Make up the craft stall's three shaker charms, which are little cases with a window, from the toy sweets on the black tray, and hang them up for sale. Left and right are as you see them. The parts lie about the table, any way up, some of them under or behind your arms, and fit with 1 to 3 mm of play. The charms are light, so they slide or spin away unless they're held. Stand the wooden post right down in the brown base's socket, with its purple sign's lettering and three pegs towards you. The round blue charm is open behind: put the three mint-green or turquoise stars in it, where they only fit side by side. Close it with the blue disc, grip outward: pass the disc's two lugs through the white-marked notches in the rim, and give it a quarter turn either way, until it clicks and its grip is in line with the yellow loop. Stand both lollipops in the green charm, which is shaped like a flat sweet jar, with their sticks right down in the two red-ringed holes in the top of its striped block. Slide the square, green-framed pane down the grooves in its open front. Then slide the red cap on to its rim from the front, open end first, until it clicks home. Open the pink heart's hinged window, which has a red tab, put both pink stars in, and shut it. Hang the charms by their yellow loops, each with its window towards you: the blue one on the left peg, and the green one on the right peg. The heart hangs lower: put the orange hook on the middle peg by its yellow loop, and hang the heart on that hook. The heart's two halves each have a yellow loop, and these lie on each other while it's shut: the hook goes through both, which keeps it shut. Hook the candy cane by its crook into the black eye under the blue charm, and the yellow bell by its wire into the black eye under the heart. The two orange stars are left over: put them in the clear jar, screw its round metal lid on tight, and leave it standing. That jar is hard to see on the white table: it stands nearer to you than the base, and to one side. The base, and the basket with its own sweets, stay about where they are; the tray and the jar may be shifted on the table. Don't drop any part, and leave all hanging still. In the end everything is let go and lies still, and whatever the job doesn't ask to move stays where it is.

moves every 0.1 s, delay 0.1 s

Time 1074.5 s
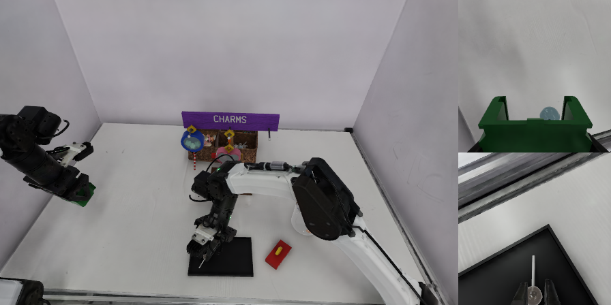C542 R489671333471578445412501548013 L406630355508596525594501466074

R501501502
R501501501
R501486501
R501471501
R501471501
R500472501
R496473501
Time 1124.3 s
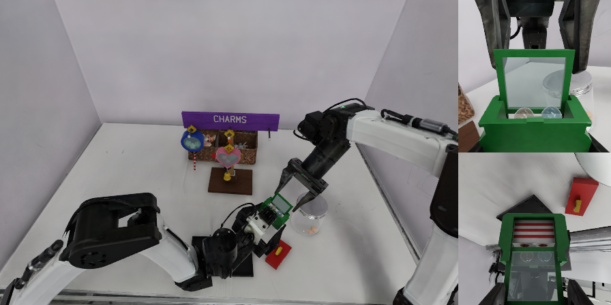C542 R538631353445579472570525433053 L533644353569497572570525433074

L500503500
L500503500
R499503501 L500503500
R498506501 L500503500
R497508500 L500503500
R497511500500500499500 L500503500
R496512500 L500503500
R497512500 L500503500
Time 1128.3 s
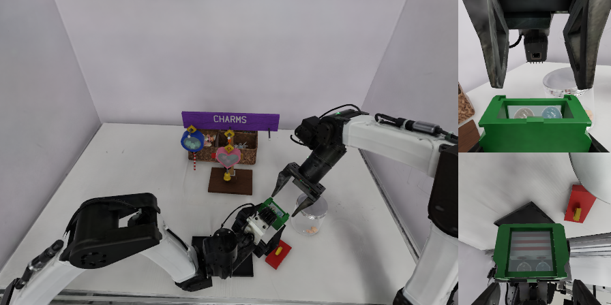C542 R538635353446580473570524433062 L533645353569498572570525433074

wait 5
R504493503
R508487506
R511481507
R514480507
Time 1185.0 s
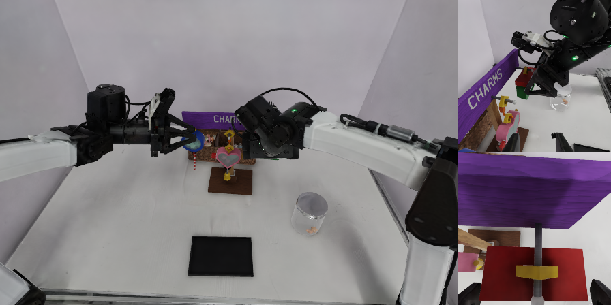C542 R529618387509572569600491497093 L480594374596516522522502403030

R503456464506503505500 L463498479498502502500
R511459461507503505500 L465498479498502502500
R517466462507503504500 L469499480498502502500
R520477467506504503500 L475501482498502502500
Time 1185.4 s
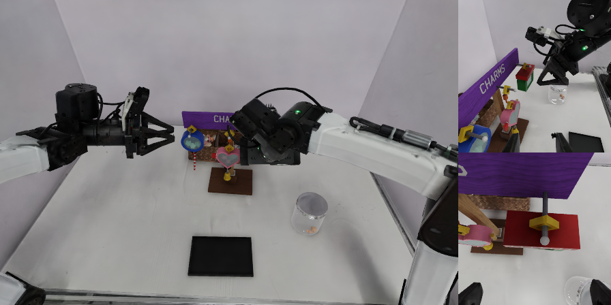C542 R529611375506571570600494498093 L469591369596516523523503403030

R519487473505504501500 L484505488497502501500
R515491480504504501500 L492507492496502501500
R514492483504503501500 L497508495496502501500
R512489486505503502500 L498506497496502501500
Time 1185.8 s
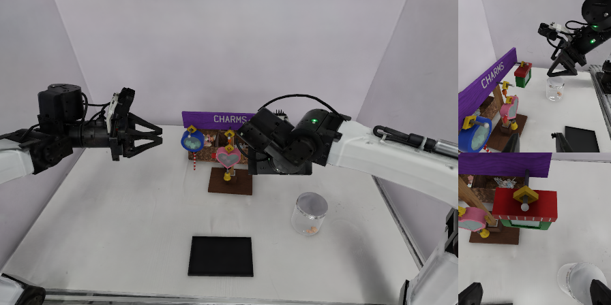C542 R532611369507571570600493497093 L465591366596516522522503403030

R512487488505503502500 L498505498497501501500
R510485490505503502500 L498505498497501501500
R510487491505502502500 L498504499
R510489490505502501500 L499503499
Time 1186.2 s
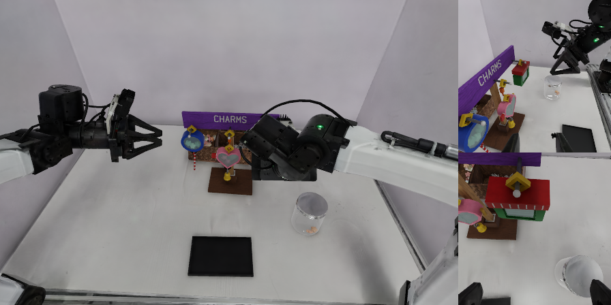C542 R534612365507571570600494496093 L465591366596517521521501402030

R510489490505502501500
R507486494505502502500
R506486497505502502500
R506486498505502502500
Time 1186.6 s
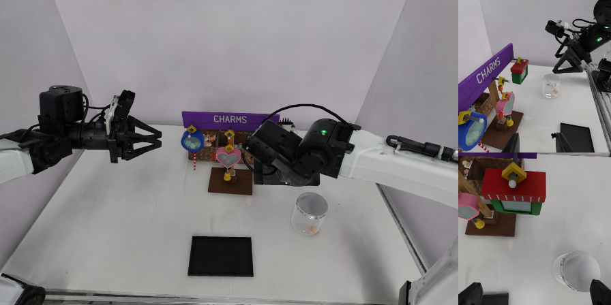C542 R535612363507571570600494496093 L465592366596517520521500402030

R506487499505502501500
R506487499505502501500
R506487499505502501500
R505488499504502501500
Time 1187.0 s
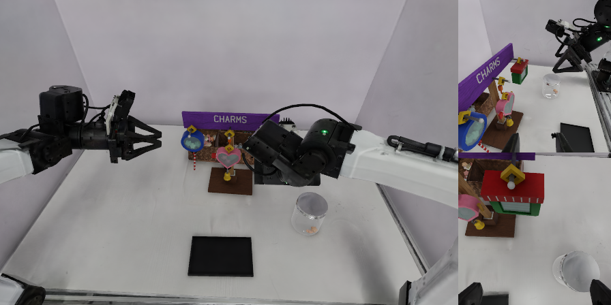C542 R536611363507570571600494496093 L465592366596517520521500402030

R504492499503501501500
R502497500
hold
hold
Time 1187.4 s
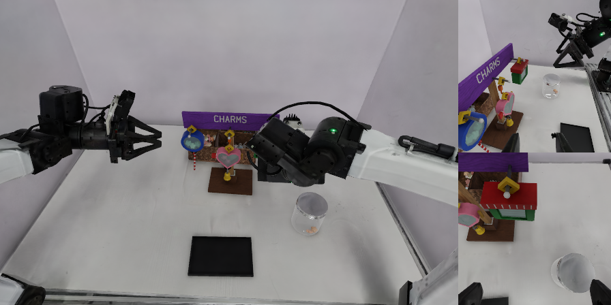C542 R537608363507568573600495494093 L465592366596517520521500402030

hold
hold
hold
hold
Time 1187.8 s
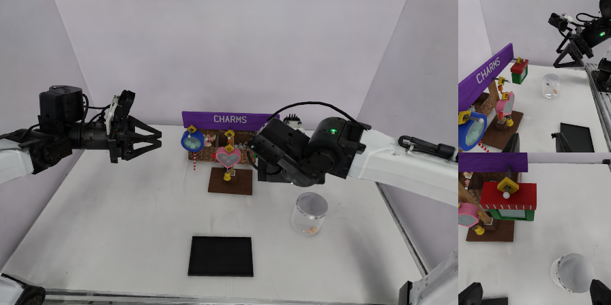C542 R537608363508568573600495494093 L465592366596517520521500402030

hold
hold
hold
hold
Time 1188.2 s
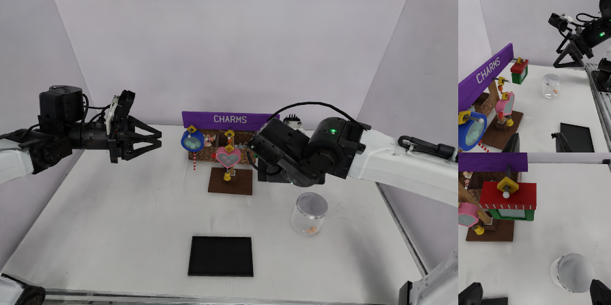C542 R537608363508568573600495494093 L465592366596517520521500402030

hold
hold
hold
hold
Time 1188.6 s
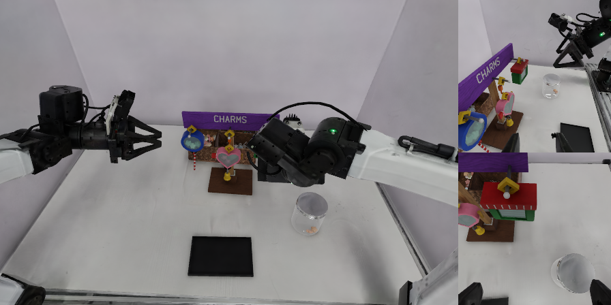C542 R537608363507568573600496494093 L465592366596517520521500402030

done
